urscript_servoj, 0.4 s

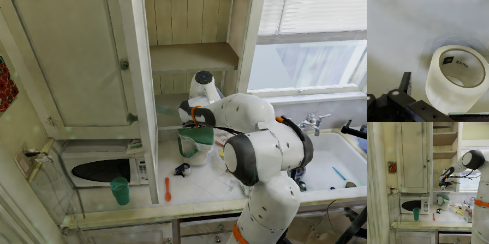R joints 19 -6 -43 -120 -14 150 17, 597 -286 392, 46 -29 -84, 54 84 0, 88. Camera -132 365 1077, 62 -49 -61, -62 -78 0
servoj([0.3235, -0.1092, -0.7450, -2.1026, -0.2488, 2.6097, 0.2989])
rq_move(0)

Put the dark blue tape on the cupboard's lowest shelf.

servoj([0.2842, -0.4042, -0.6701, -2.2687, -0.3967, 2.5028, 0.3587])
rq_move(1)
